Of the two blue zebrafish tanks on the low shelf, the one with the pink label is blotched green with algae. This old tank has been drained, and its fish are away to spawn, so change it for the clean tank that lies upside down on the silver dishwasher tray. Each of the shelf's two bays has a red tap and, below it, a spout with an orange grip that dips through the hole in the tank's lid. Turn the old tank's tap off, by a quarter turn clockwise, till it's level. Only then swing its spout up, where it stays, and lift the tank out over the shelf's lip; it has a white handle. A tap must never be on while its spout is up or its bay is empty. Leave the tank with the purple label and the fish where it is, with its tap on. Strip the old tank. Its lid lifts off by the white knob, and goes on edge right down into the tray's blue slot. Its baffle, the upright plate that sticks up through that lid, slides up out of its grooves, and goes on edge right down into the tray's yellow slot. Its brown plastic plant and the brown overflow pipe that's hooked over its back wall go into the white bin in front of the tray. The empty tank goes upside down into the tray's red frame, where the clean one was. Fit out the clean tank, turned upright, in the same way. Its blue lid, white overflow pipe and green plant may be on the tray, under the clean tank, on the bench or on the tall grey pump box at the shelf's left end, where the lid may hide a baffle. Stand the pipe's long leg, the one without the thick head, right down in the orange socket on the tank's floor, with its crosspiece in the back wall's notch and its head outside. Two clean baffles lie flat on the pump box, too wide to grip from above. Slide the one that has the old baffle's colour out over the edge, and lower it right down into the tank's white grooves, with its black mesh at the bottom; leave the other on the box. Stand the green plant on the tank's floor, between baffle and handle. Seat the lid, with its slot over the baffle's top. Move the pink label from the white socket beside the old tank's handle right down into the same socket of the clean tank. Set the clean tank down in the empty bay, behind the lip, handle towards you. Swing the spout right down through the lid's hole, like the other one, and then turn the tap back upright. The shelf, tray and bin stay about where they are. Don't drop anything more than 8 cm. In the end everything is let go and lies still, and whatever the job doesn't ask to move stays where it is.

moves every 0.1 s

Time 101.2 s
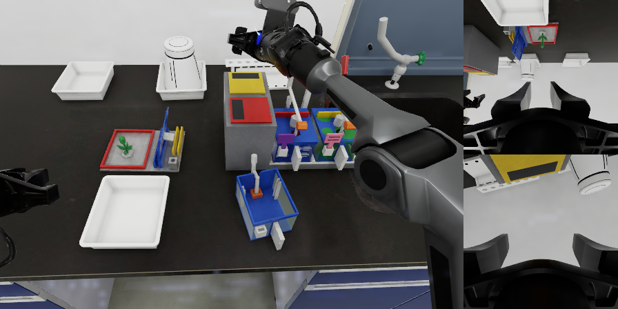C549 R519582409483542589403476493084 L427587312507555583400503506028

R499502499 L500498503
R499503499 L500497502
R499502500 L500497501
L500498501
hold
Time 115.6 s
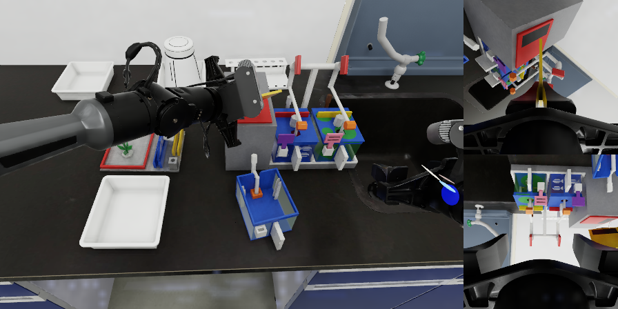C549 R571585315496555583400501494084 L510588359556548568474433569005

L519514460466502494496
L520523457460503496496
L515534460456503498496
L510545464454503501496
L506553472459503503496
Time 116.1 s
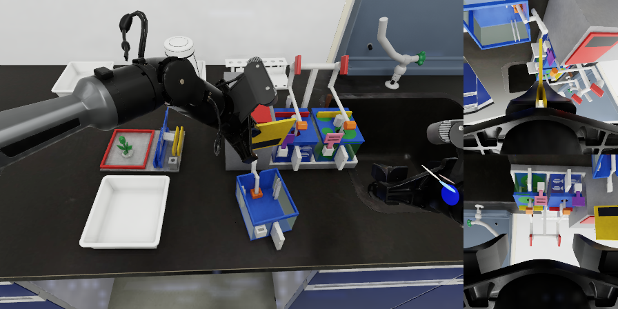C549 R571585315496555583400501494084 L515593344560571537472476593005

L503555477464503504496
L502547487478502503496
L501539495489501501496
L502522499497500500496
L502512500500501500496
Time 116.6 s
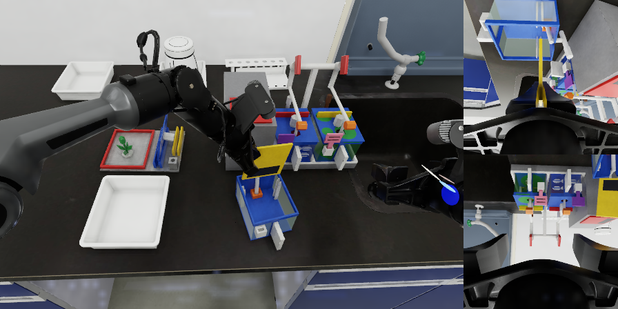C549 R571585315496555583400501494084 L516605339559579518472500596005

L502509499
L501510497498502501496
L501510496498502501496
L501510496498503501496
L501511496497503501496
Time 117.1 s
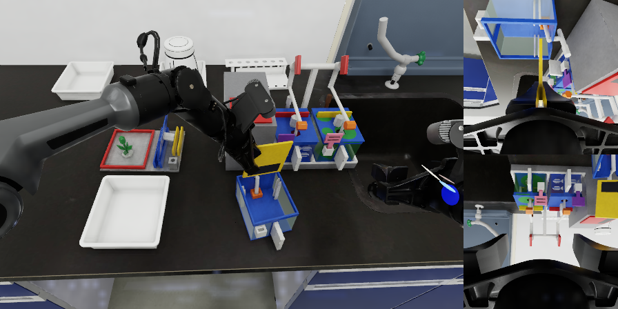C549 R571585315496555583400501494084 L516605340560578519471499596005

L501511495497503501496
L500510496497502502496
L499510497497501502496
L499508497
L499504499
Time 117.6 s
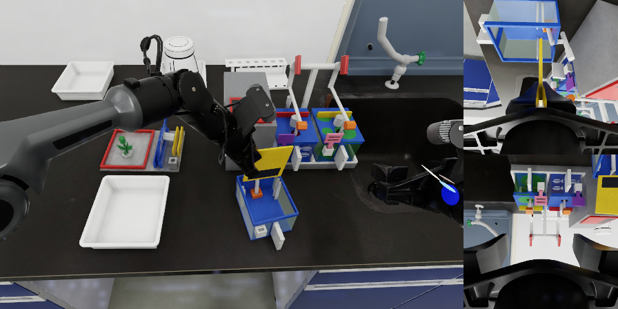C549 R571585315496555583400501494084 L517607339559579516473501596005

hold
hold
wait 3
L500499502501501500496
L500498504502502499496
L499502504
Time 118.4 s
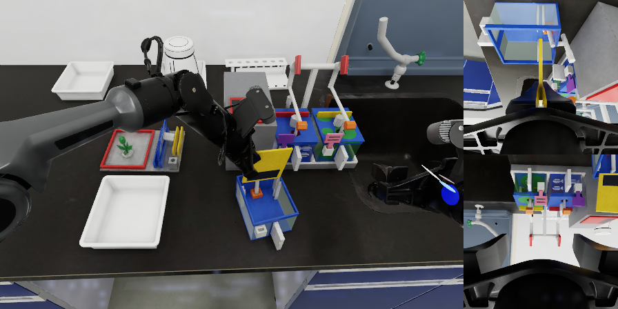C549 R571585315496555583400501494084 L516608339559579515474501597005

L500505505
L501506504
L501506503
L501505499500499500496
L501503496499500501496
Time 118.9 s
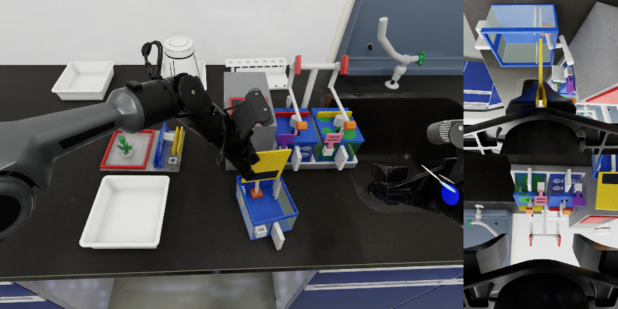C549 R571585315496555583400501494084 L516610340559579515475500597005

L502502496
L502501497
L502501497
L502500497
L502500497
L502500497
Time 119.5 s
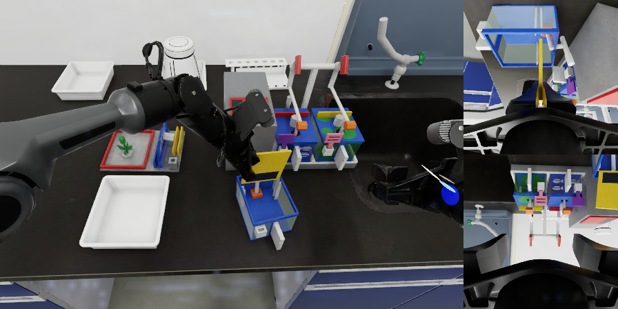C549 R571585315496555583400501494084 L516610339559579515475500597005

L502500498
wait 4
L501501501501500499496
L502501502
L502503502
L503505502
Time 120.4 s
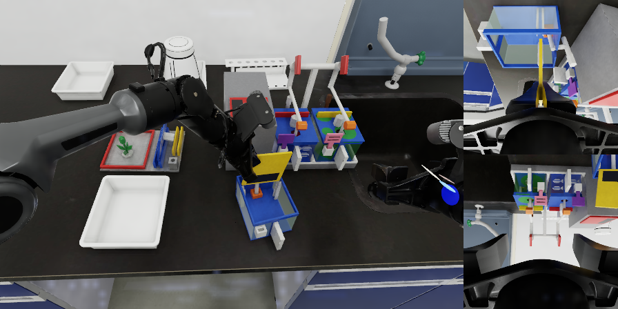C549 R571585315496555583400501494084 L516611339559580514475501597005

L504505502502500498496
L505505502502500497496
L502502503502499496496
L499499504502498496496
L498499504502498495496
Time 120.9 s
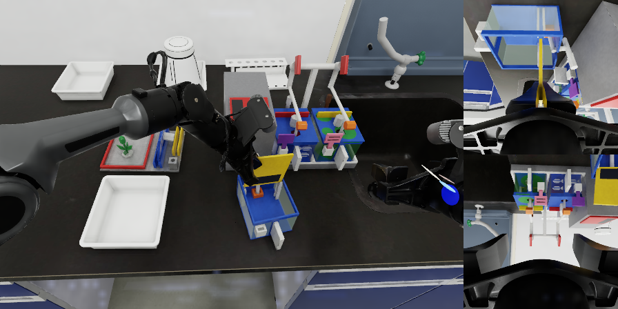C549 R571585315496555583400501494084 L517613339560578515476500597005

L497499504502499495496
L496499503502499494496
L495499502502499494496
L495500502502499494496
L495501501502499495496
